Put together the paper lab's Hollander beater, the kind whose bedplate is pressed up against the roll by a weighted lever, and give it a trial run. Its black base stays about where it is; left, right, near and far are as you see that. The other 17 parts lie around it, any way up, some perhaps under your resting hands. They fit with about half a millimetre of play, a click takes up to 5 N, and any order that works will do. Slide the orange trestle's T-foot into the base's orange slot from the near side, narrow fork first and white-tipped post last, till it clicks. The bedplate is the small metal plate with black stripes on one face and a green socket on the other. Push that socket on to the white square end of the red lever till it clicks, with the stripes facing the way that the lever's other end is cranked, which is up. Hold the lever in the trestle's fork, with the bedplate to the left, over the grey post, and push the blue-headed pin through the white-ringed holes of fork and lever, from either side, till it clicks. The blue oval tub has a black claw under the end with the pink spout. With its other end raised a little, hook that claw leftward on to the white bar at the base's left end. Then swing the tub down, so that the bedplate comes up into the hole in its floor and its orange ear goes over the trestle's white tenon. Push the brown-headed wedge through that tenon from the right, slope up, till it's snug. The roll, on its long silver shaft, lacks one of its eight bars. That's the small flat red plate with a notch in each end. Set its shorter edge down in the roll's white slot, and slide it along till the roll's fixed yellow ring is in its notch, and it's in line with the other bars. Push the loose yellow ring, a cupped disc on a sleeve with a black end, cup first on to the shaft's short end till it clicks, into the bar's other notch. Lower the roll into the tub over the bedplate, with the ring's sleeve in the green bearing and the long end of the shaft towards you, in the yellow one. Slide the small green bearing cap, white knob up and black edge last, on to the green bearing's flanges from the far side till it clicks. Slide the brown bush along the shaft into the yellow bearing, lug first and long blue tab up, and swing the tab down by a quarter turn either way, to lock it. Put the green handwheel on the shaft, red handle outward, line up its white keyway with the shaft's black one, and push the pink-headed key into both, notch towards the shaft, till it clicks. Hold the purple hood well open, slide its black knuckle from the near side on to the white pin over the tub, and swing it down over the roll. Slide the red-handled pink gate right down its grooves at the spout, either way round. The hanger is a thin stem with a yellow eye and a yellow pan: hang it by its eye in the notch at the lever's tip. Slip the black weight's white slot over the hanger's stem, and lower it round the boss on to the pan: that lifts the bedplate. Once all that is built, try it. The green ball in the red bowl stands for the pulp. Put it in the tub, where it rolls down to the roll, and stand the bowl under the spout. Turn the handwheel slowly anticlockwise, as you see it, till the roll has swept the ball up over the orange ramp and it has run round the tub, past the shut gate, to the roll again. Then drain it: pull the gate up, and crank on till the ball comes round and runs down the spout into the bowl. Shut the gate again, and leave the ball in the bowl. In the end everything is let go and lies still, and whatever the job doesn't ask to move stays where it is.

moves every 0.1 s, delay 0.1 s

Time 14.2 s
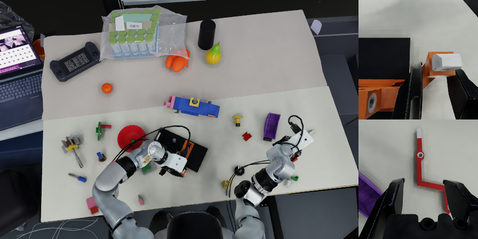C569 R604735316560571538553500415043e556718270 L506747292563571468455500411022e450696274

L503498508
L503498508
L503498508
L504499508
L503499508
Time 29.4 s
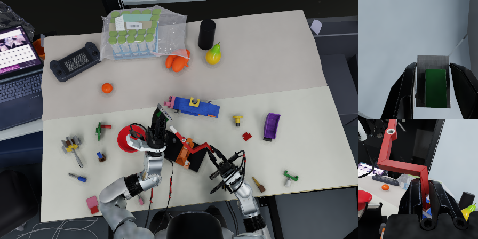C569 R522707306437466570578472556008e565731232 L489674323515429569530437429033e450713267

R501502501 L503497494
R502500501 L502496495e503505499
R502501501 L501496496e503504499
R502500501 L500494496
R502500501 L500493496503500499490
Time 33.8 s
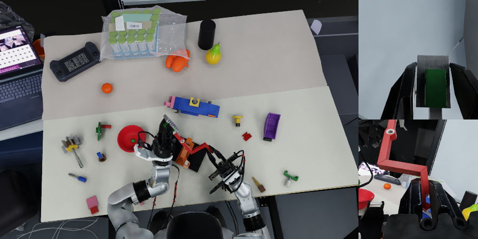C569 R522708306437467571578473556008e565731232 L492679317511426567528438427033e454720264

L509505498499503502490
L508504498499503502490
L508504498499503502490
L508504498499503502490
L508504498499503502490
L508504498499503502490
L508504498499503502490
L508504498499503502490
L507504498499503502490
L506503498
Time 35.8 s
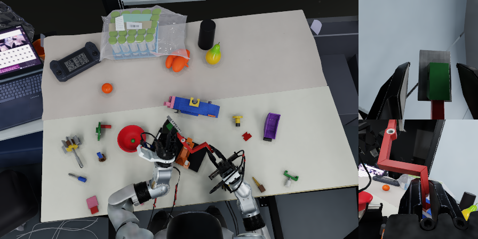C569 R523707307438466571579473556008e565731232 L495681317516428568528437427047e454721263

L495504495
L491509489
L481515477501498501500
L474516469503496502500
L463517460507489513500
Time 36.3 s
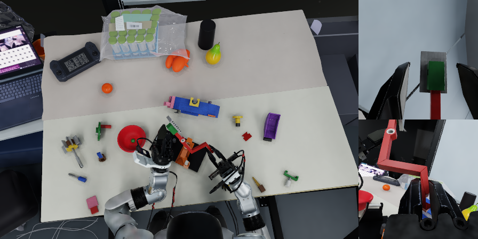C569 R522707307438466571578473556008e565731232 L489686310514428568531438428047e449721256

L455516456510482523500
L452516459513475532500
L452515465515471533500e477488450
L458515475515473539500e484487457
L464513482514476544500
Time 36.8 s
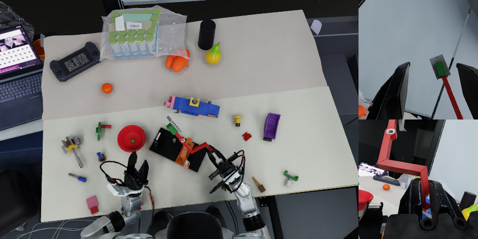C569 R523707307438466571578473556008e565731232 L469696294524428565576472442047e436716237

L467514488511478547500
L465519489509478547500
L469518492507485548500
L475515495504492550500e491477489
L482512498502500551500e491473497
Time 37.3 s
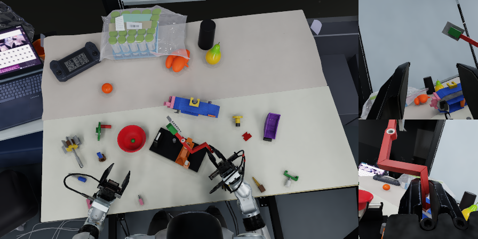C569 R523707307438466571578473556008e565731232 L457703288557451565582542460047e432706229

L483510500501503550500
L485507502502507551500
L486508500501509549500
L487506500502512548500
L488504501502513547500
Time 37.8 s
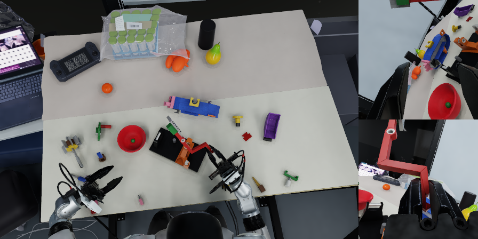C569 R523707307438466571578473556008e565731232 L453709286586514549514586450047e429692232

L488502501503514547500
L488504501502515548500
L489504501502516548500
L488505500501516548500
L487507500501516548500
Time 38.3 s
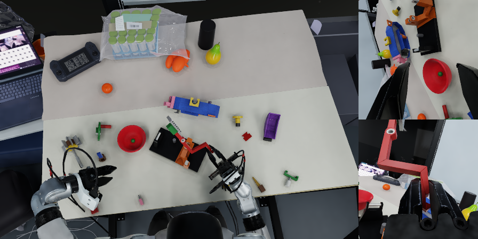C569 R523707307438466571578473556008e565731232 L450711286568567530446573457047e429683237

L488506500502516548500e505483505
L485509499502516549500e504486502
L484509499502515549500
L480511499503513550500
L478514499503510549500
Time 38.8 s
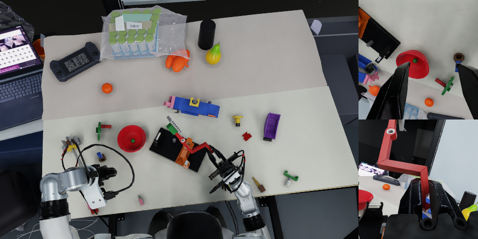C569 R523707307438466571578473556008e565731232 L443716285503598520401506484047e430679239

L471518501505495544500
L462524501507480540500
L459530501513464523500
L456532503519457513500
L456533505522452501500
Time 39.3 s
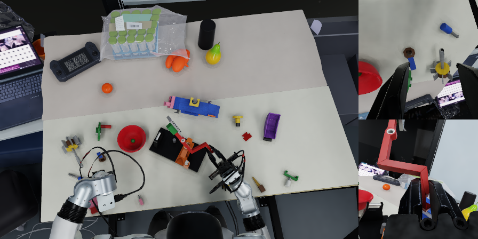C569 R523707307438466571578473556008e565731232 L430729284458588521416471454047e429688237

L456532508523452496500e501528487
L462530505518458492500e501514492
L468526504514464491500
L480518503510474491500
L485513500506481493500
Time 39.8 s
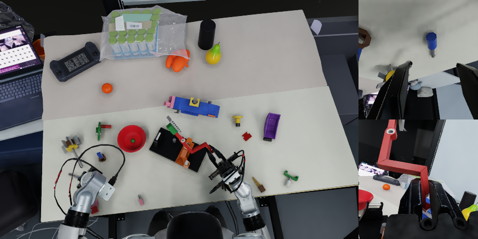C569 R523707307438466571578473556008e565731232 L416742286455587518456496410047e429699233

L491507499502490496500e499494501
L495503499500495498500e498491501
L498501498
L499502497
L498500498
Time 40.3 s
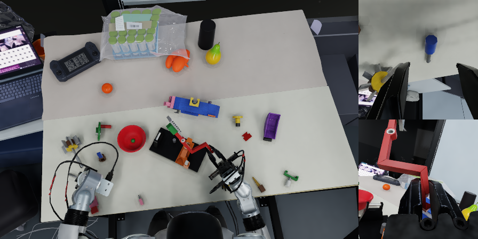C569 R523707307438466571578473556008e565731232 L415744286456588516463498407047e429700234

L497500499
L498500499
L498500499
hold
hold
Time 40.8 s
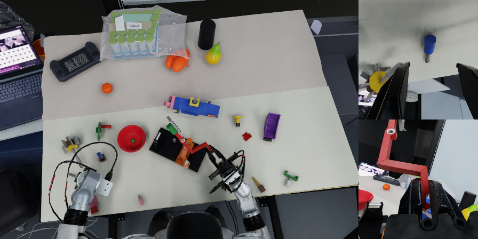C569 R523707307438466571578473556008e565731232 L414744286456589515464498407047e429699234

hold
hold
L497508501500500498487
L495515503499500497487
L496516502498500497493
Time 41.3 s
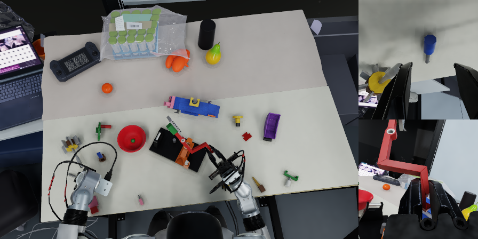C569 R523707307438466571578473556008e565731232 L413745286458589515465499406036e429700234

L497516501498500498495
L497514500499500498495
L497513501e500500504
L497510501e500499504
L498509501
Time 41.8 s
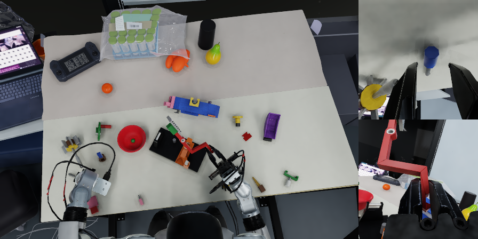C569 R523707307438466571578473556008e565731232 L412751286460591514464498407031e430701235

L498508502
L498508502
L499507501499500500494
L500506501499500500494
L500504501500500500472
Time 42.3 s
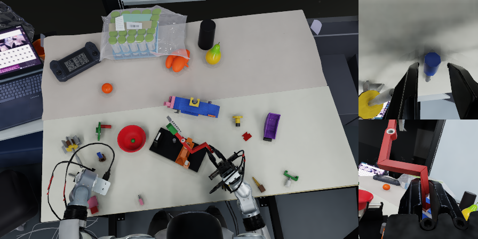C569 R523707307438466571578473556008e565731232 L411754287460591513465498406026e430701236

L500503500500500500475
L501501500500501500486
L501502500500500500486
L501502500500500500486
hold
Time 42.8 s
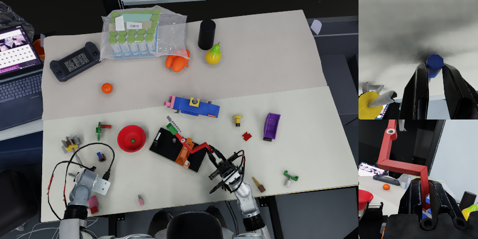C569 R523707307438466571578473556008e565731232 L410754287460591514465499406015e430702237

L502501500
L502501500
hold
hold
R501497501505503490493 L501493500
R502495502511507480493 L500485500
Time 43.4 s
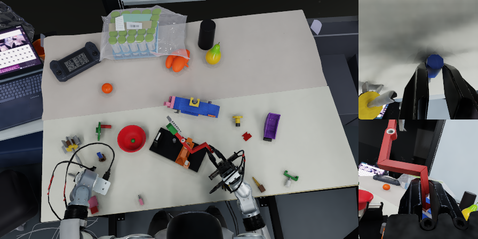C569 R523708307437467571578471555008e566730232 L411754287460591514465499406015e430700236

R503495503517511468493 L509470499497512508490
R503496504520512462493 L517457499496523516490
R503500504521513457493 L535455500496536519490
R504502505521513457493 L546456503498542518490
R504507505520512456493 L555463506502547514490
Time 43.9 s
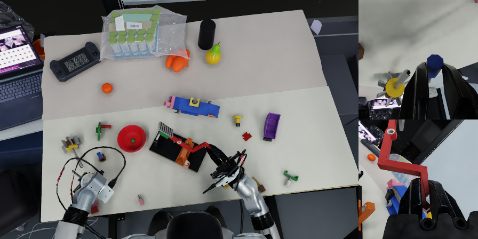C569 R523709308434484574552420530008e572727234 L421740285451584522435482426015e428693233

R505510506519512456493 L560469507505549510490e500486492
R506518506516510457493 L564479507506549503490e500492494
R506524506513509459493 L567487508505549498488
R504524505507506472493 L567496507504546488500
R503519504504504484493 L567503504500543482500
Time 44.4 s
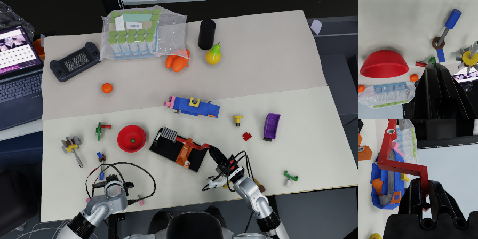C569 R525718309440506580497400506008e576724234 L449733289482581556402486488000e428689231

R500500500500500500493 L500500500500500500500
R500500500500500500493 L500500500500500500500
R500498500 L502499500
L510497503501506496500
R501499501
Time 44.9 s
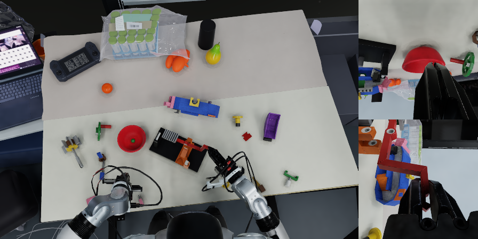C569 R524720309440508580495400506008e576724234 L456733290495581558400493501000e428689232

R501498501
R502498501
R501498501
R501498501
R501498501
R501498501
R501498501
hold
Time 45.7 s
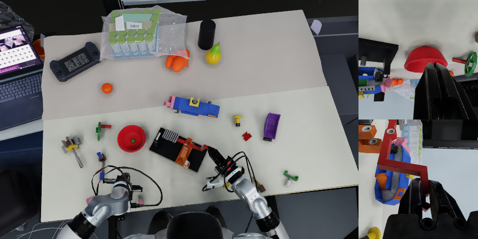C569 R525720309440508580494400506008e576724234 L456733290496581558400493502000e428689231

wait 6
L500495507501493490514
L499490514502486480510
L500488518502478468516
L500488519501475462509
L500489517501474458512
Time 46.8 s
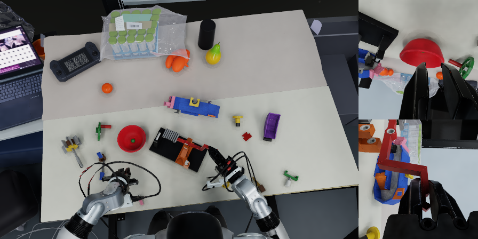C569 R525720309440508580494400505008e576724234 L456730295507580560405524480019e429693230

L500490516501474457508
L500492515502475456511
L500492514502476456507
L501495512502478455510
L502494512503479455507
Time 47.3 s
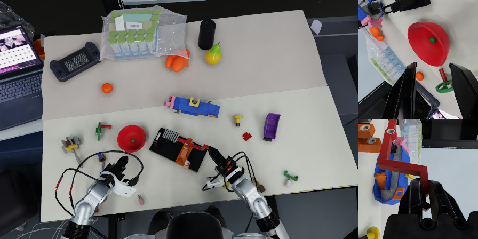C569 R525720309440508580494400505008e576724234 L455727301530564571454575452036e431704226

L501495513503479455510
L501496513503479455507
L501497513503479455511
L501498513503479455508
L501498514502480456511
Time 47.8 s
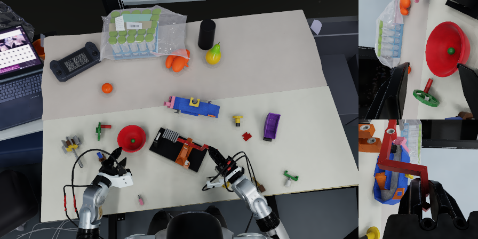C569 R525720309440508580494400505008e576724234 L453726308535535587530584455052e439718223

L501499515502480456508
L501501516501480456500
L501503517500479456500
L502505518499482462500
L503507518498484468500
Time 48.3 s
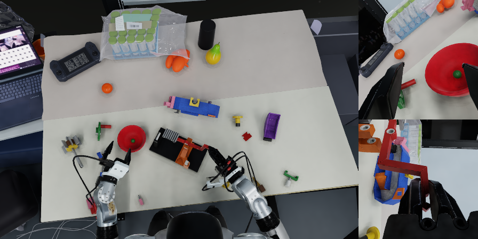C569 R525720309440508580494400505008e576724234 L451728315516514598587545479060e450729226

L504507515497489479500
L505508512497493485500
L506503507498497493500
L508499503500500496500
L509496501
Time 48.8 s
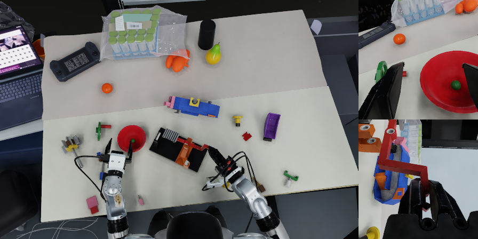C569 R525720309440508580494400505008e576724234 L449732319504517599596525491060e456733231

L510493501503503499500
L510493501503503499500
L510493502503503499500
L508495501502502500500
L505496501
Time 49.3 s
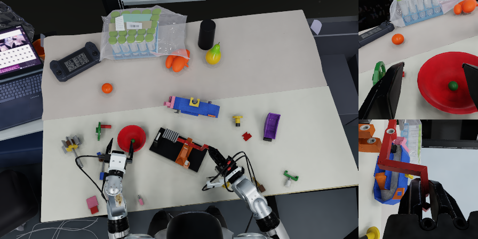C569 R525720309440508580494400505008e576724234 L451731320506515599596525490060e456733232

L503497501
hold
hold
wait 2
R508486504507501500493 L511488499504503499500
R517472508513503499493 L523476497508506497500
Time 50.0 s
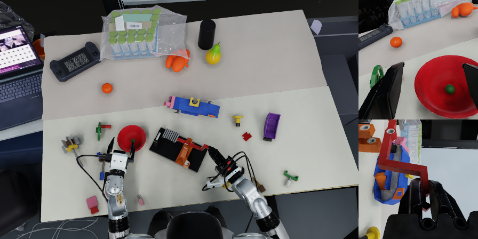C569 R525718310441506580494400503008e577723235 L452729320508513599596525489060e457734232

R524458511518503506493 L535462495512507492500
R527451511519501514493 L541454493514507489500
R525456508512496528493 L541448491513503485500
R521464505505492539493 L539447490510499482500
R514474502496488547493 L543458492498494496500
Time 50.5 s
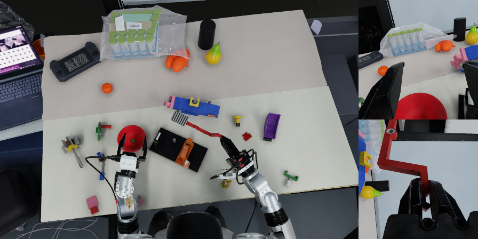C569 R535700314443474578521404483008e578722237 L468708318512490599599510489060e461733239

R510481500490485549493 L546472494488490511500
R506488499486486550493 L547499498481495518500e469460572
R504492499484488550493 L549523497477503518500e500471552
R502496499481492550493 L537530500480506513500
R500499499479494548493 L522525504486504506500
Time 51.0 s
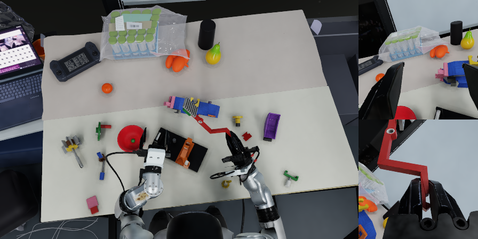C569 R538694315461452578582444507008e571727238 L487702318507508599597523491060e458725261

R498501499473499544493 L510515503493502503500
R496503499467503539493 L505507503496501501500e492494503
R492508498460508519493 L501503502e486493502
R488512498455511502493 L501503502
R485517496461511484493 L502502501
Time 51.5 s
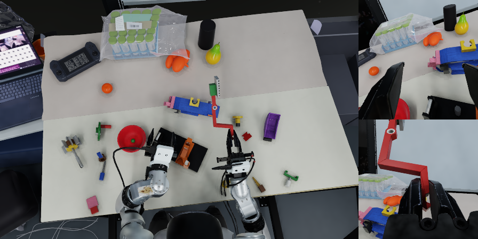C569 R539690316490478597599491508008e566727244 L489705319509514599596525488060e459723263

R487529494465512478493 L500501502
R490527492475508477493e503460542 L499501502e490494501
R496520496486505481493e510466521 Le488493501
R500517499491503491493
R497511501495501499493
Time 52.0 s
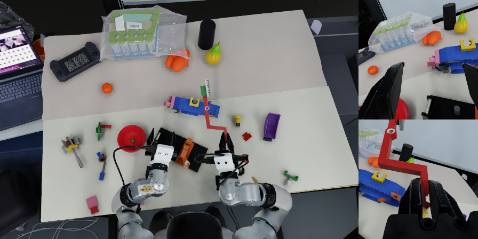C569 R535697314500510600594466503008e574709266 L489705319509515599596525488060e456722264

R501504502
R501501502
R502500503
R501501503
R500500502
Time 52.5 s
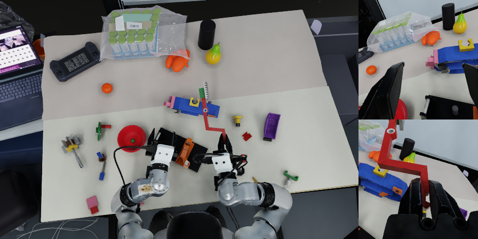C569 R535698314501512599594466503008e574709266 L489705319508515599596524488060e456722264

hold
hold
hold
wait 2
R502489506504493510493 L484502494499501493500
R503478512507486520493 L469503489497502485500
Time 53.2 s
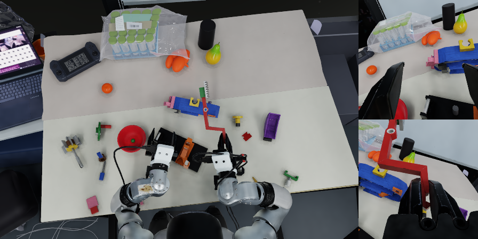C569 R534699315498512599595469506008e577709261 L488707319509516598596523487060e453722258

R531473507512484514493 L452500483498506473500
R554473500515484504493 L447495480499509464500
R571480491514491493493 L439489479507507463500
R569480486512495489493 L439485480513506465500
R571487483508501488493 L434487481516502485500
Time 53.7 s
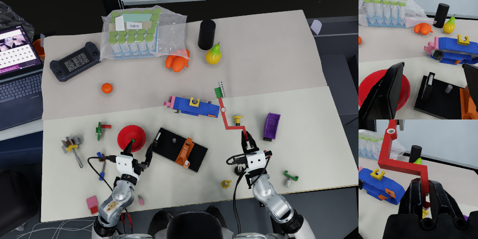C569 R560697314481505598595475520008e587709233 L463710308527508596593472476060e444724230

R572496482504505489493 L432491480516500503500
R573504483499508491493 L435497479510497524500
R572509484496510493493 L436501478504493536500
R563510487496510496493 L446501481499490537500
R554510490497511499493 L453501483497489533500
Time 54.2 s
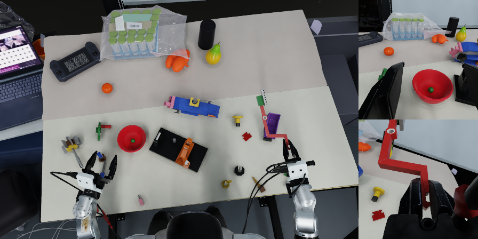C569 R588701309493510599594467510008e586708220 L438710300520507598598503480060e443721216

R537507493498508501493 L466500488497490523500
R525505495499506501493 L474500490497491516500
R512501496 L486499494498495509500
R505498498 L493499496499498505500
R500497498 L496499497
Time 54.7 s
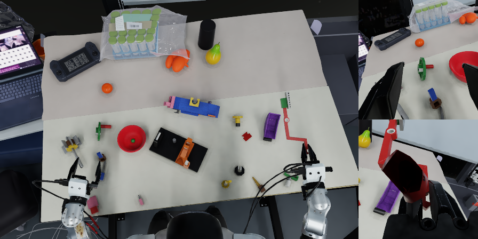C569 R599704307502512599595468502008e585708219 L430711297509513599597523488060e442717212

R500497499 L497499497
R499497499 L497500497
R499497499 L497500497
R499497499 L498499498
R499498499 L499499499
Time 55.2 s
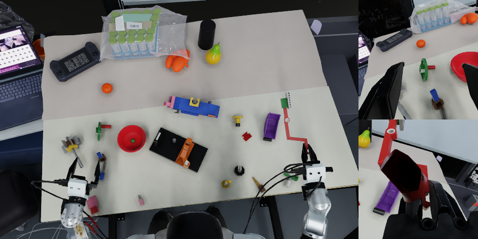C569 R599704307502512599595468502008e585708219 L429710297509513599596524488060e442717212

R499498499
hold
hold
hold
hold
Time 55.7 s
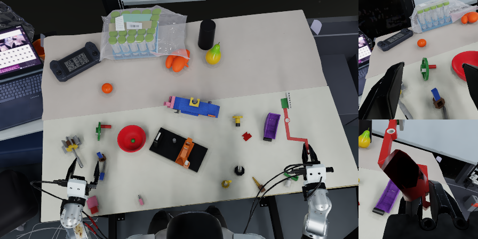C569 R599704307501511599595468502008e586708219 L429710297508513599596524488060e442717212

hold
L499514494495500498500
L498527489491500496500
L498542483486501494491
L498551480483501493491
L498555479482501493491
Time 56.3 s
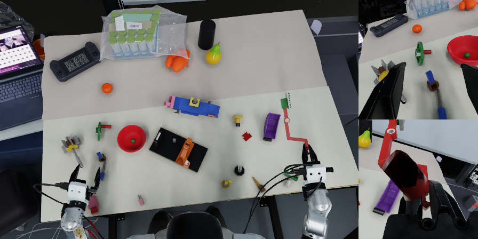C569 R599704307501511599595468502008e586708218 L428722291510528596597517485052e443716209

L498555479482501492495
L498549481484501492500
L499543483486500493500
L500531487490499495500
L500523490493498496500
